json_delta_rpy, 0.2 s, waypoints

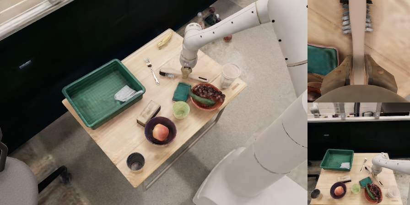R 538 -200 25, 0 0 -100, 48 -88 0, 24. Camera 125 509 1088, 34 -38 -86, -74 -68 0

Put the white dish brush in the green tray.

{"arm": {"position": {"x": -0.4, "y": 0.5, "z": 8.1}, "rotation": {"roll": 0.0, "pitch": 0.1, "yaw": 0.0}, "grip": 0.00}}
